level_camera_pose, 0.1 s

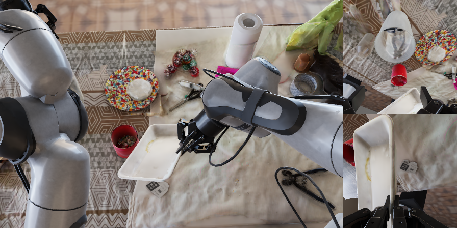R 30 909 349, -55 79 -28, 78 36 -51, 8. L -365 788 614, 36 88 -30, 65 -1 76, 88. Camera 1112, 0 89 45, 100 0 0
R507727337445579472578536449008 L409697404536588470565499576088

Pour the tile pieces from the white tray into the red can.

R520731340443579478580547461000
